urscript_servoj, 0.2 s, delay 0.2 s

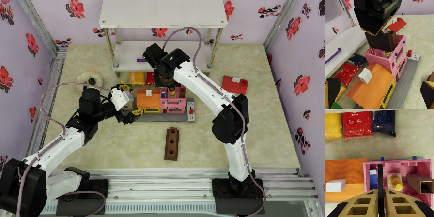R joints 42 120 121 -73 17 42, 379 -29 197, 41 -2 -91, -3 -100 0, 5. L joints -21 65 31 15 35 25, 290 96 208, 53 -80 -28, -84 -49 -23, 88. Camera -166 -4 952, 49 -1 -87, -1 -100 0
servoj([0.7371, 2.0860, 2.1074, -1.2762, 0.2920, 0.7272]) # right
rq_move(242) # right
servoj([-0.3731, 1.1329, 0.5398, 0.2603, 0.6093, 0.4287]) # left
rq_move(14) # left

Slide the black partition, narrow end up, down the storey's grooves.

servoj([0.7320, 2.0565, 2.0110, -1.1964, 0.2786, 0.7092]) # right
rq_move(255) # right
servoj([-0.3731, 1.1329, 0.5398, 0.2603, 0.6062, 0.4287]) # left
rq_move(13) # left
